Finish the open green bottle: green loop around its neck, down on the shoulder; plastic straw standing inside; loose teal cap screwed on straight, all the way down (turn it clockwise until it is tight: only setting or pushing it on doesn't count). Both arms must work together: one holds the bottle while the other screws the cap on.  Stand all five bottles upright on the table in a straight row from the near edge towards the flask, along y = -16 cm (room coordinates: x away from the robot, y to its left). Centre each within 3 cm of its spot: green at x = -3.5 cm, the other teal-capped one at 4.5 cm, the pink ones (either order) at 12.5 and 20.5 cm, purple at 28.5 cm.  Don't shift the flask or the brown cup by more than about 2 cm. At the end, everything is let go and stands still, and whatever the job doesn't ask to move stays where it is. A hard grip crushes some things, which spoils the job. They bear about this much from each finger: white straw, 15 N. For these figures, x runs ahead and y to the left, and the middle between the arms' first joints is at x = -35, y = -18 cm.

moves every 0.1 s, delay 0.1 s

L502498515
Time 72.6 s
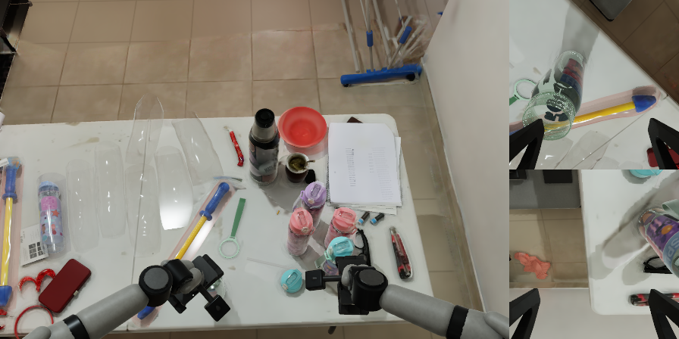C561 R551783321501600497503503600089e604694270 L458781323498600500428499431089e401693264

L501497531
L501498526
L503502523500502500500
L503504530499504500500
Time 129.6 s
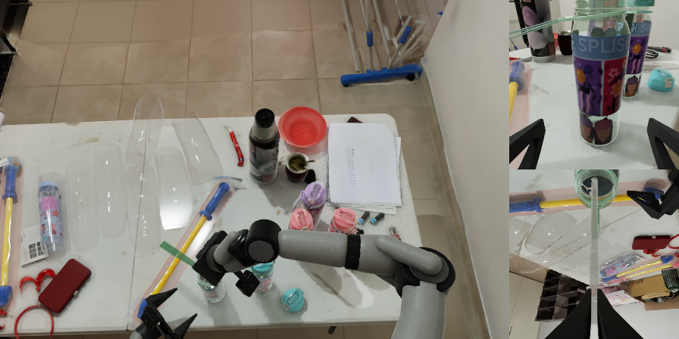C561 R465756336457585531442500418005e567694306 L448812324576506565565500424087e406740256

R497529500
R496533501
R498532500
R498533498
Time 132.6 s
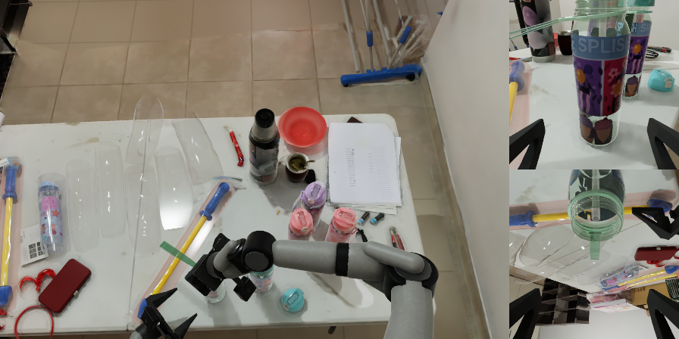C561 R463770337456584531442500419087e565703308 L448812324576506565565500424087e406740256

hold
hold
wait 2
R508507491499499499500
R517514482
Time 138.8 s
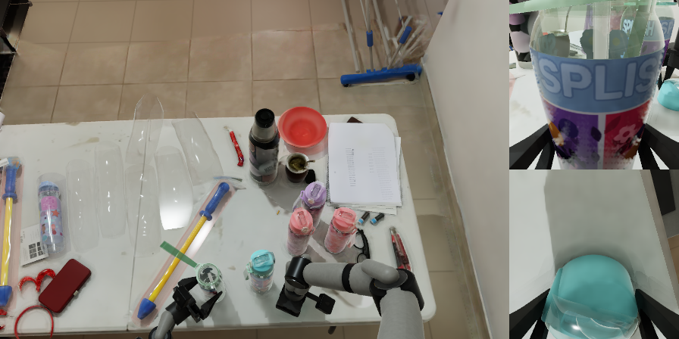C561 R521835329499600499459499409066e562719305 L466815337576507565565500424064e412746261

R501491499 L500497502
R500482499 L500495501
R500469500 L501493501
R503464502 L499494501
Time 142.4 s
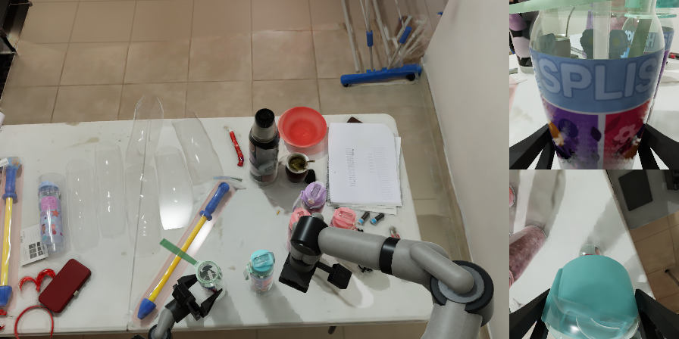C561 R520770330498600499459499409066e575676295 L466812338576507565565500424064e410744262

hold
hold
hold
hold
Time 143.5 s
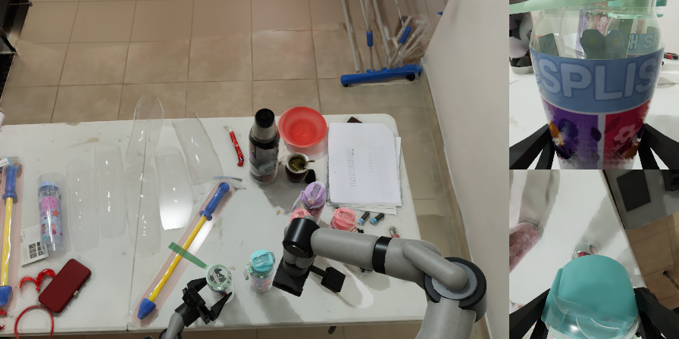C561 R515771328499600499460499409066e571677297 L475812335575507566566500425064e411745261

R479499500 L532500489
R478499500 L532499489
R478499500 L531500488
R478498500 L530501488
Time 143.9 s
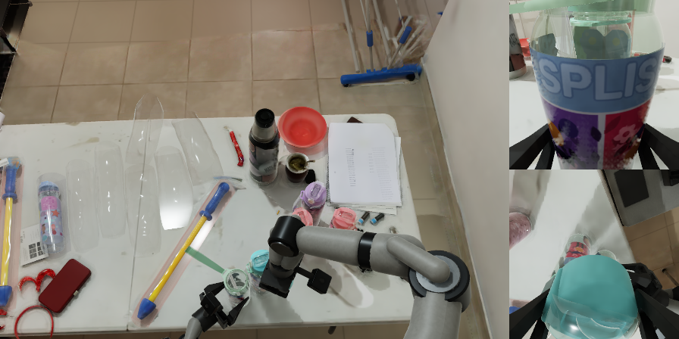C561 R507771327499600499459499409066e566678300 L487811331575507565566501425064e413747261

R478498500 L529501489
R478498501501500499490 L526500490
R478497501 L523500491e506512489
R485497500 L514501495e504510488
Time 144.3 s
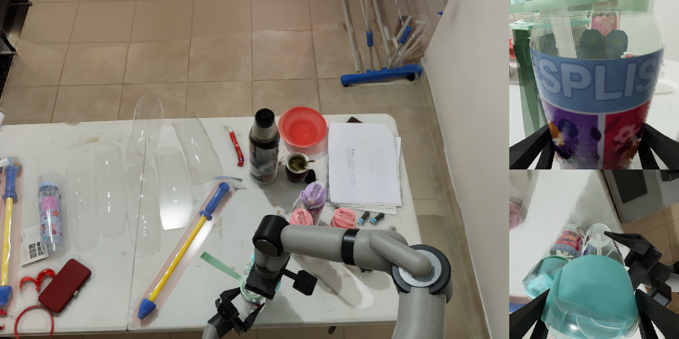C561 R501772327500600499460499409066e561678302 L496812328575507565565500424064e415750260

R487497501 L511503494
R487498502 L510504494
R486498502 L510502496
R489497500 L507502498e504507491
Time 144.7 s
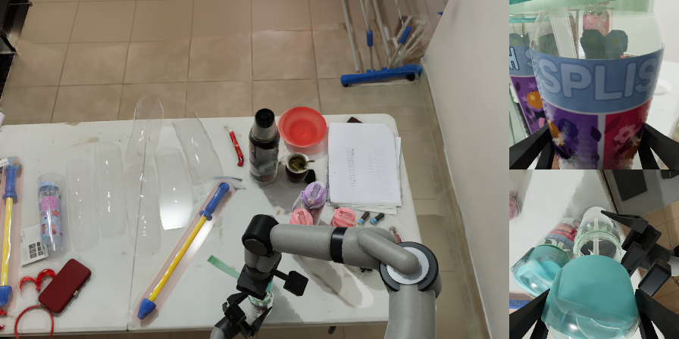C561 R496772326501600499460499408066e556678304 L500812326576507565565500424064e417753257

R491497502 L503503498e503507489
R492497503 L503503496
R491498502 L503503496
R491497502 L503503498
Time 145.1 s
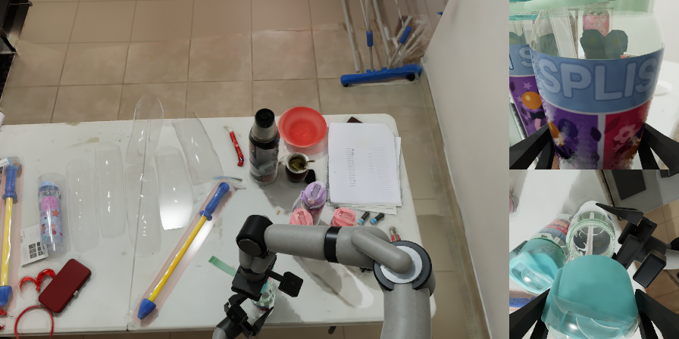C561 R494772326501600499460499408066e554678304 L500813326575507566566499425064e417755255

R491497503 L502503499
R491497503 L502502499e503505492
R491498502 L502502498e502506490
R494497502 L503503496
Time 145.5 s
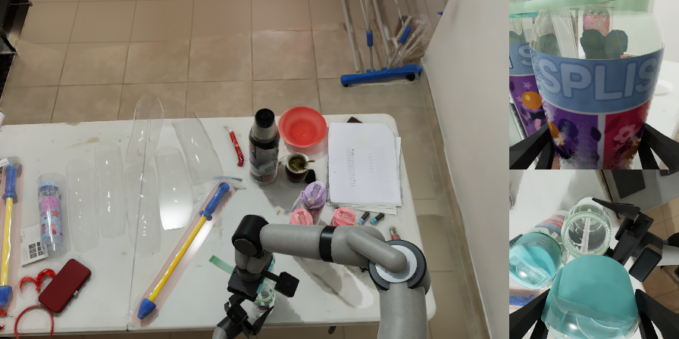C561 R492772326501600499460499408066e553678304 L500814327575507566566500425064e418756254

R496497502 L503501496
R497497503 L503501497
R497497503 L501501498
R497497503
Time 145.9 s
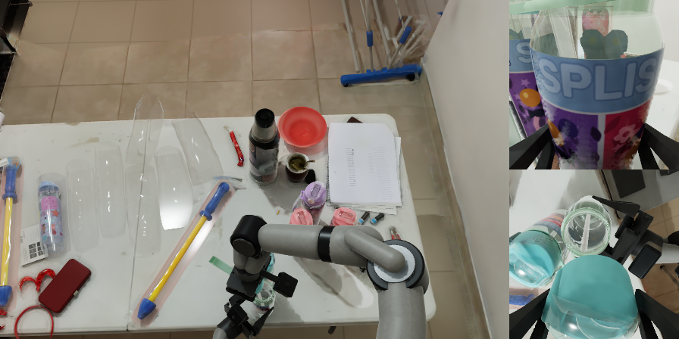C561 R491772325501600499460499408066e552678304 L501814326575507565565500424064e418756253

R497498502
R497498502
R498499501
hold
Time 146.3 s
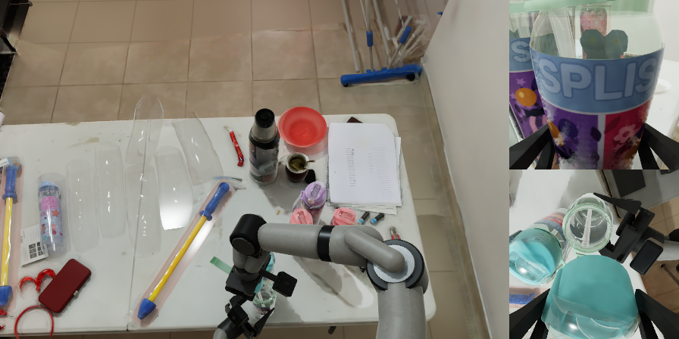C561 R491771326501600499460499408066e552678304 L501814326576507565565500424064e418757252

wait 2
R508507498
R516512496
R516511496500501500490
R515512497
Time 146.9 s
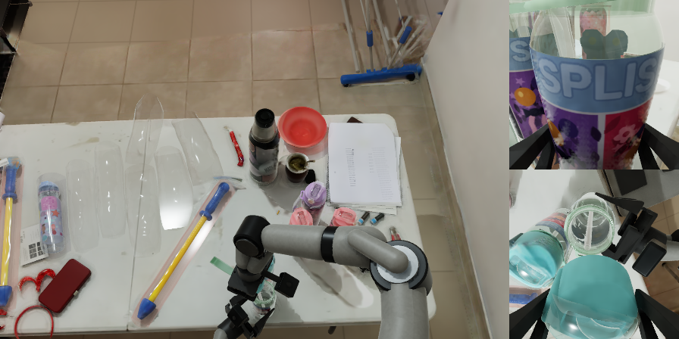C561 R493773326500600499459499409066e554678304 L501814325576507565565500424064e418757252

R511510497
R511510496
R510509496
R505509497
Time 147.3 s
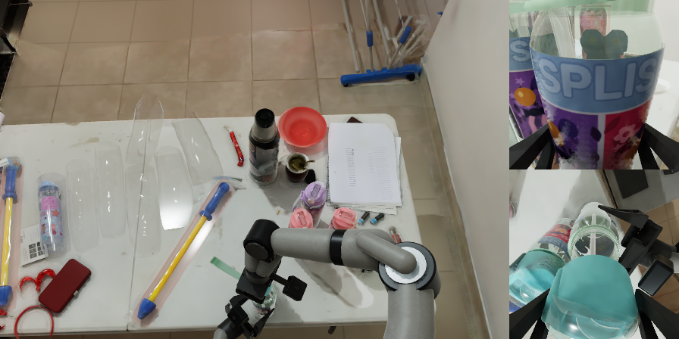C561 R497776325500600500458500409066e557680304 L501814325576507565565500424064e418757252

R503509497
R503509497
R502508498
R502508498
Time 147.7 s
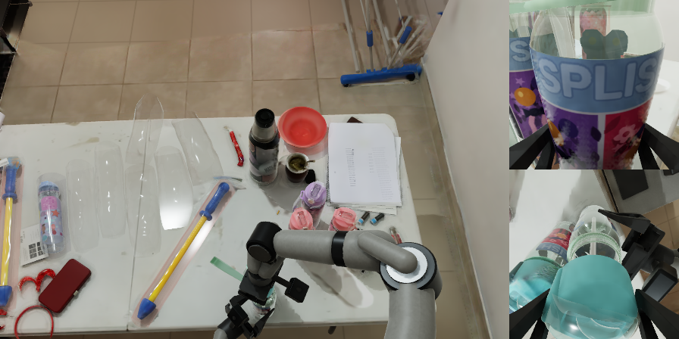C561 R498778325499600499458499409066e558681304 L501814325576507565565500424064e418757252

R503508498
R503507499
R502505500
R502503499
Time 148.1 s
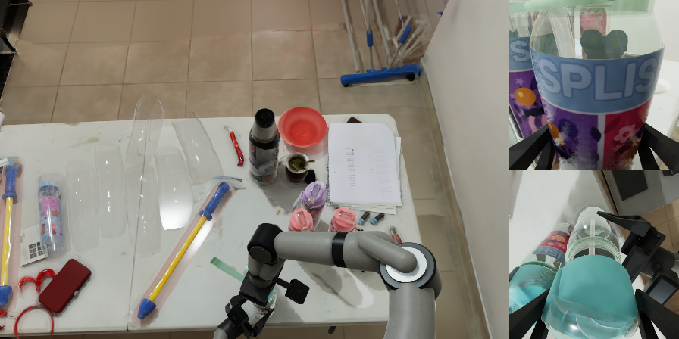C561 R498780325499600499458499409066e558682304 L501814325576507565565500424064e418757252

R502503499
R502503500
R502502499
hold
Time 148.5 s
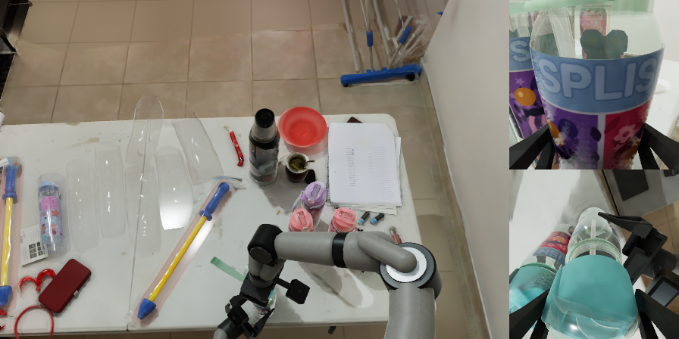C561 R498781325500600499458499409066e558682305 L501814325576507565565500424064e418757252

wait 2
R500502500
R500505500
R500506500
R500506499
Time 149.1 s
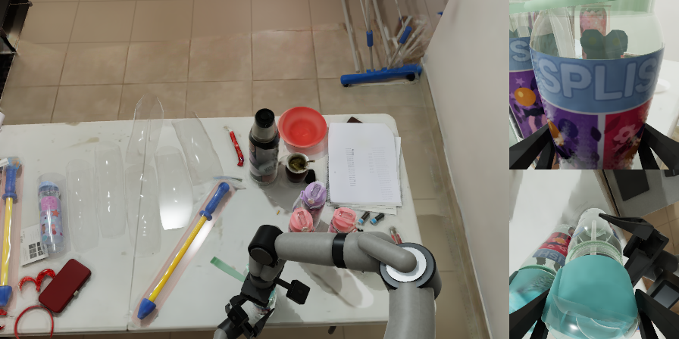C561 R499782324500600499458499409066e558683305 L501814325576507565565500424064e418757252

R499503500
R499504501
R499505501
R499506501499500501490
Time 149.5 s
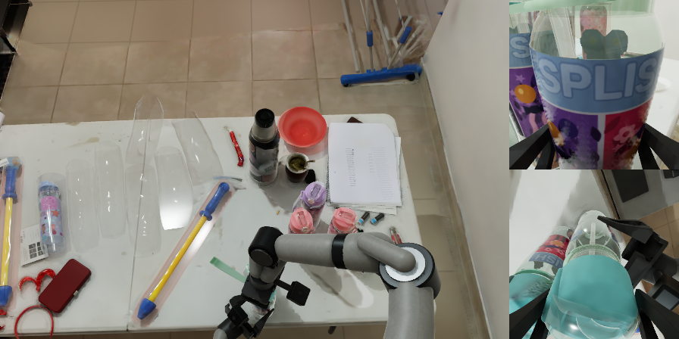C561 R499783324500600499459499409066e558684305 L501815325576507565565500424064e418757252

R498506502
R499503502
R499503502
R499504502
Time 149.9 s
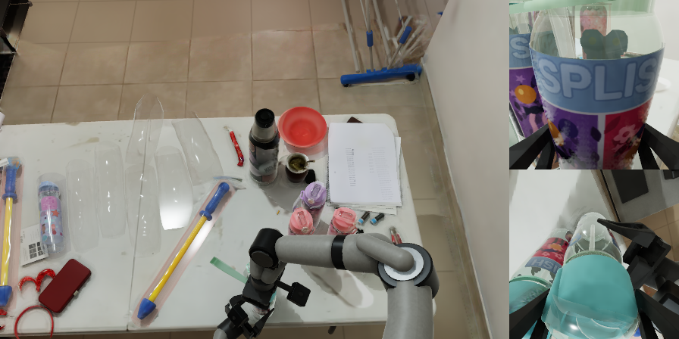C561 R499786324500600499459499409066e558686306 L501815325576507565565500424064e418757252

R498505502
R498504502
R498503502
R500500500
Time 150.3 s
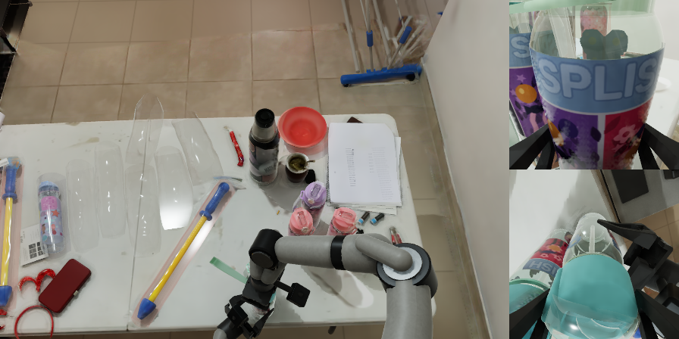C561 R499787324500600498459498409066e558687306 L501815325576507565565500424064e418757252

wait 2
R500499499
R500498499
R500498499
hold
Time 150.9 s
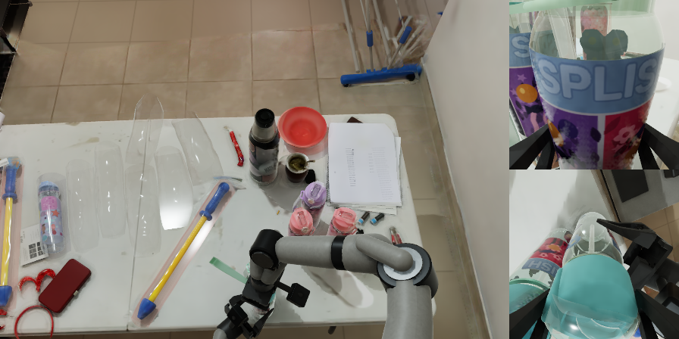C561 R499787324499600499459498409066e558687306 L501815326575507565565500424064e418757252

hold
hold
R500500499
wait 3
R500503499500511499490
R500503499500522499490
R501502500499527500490
R501503501499527500490
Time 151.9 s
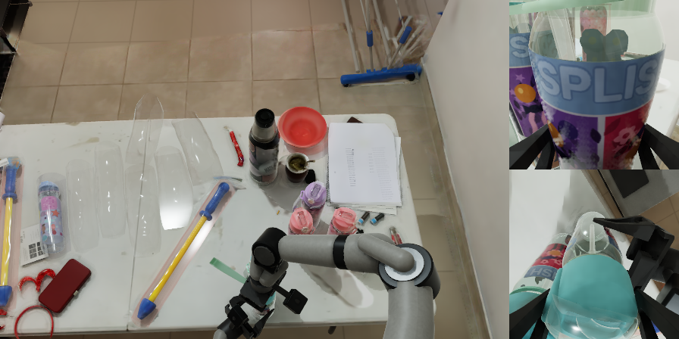C561 R499787323500600499442499419066e559685305 L501815325576507565565500424064e418757252

R501503501499528500490
R502502501500528499490
R501501501500527499490
R501501501500527500490
